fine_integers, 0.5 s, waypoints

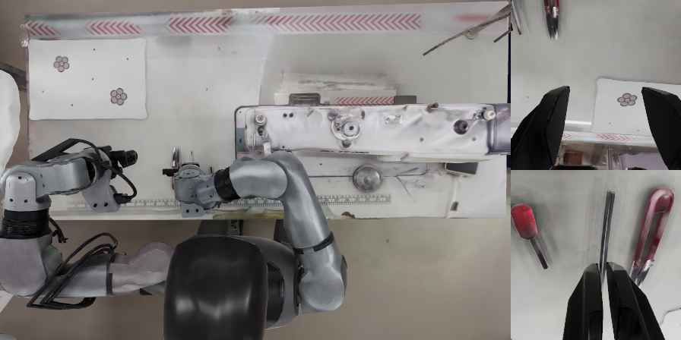R 169 138 32, 12 20 -97, -5 98 20, 4. L 198 261 149, 17 1 -99, -11 99 -1, 54. Camera 198 -35 768, -3 2 -100, 3 -100 -3
16860,13819,3161,-544,29962,3025,446,19767,26110,14936,-1626,29646,-8,5415

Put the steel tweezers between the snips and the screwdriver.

16878,14128,1669,-1242,29718,3070,0,19745,26120,14920,-1634,29648,-19,5454
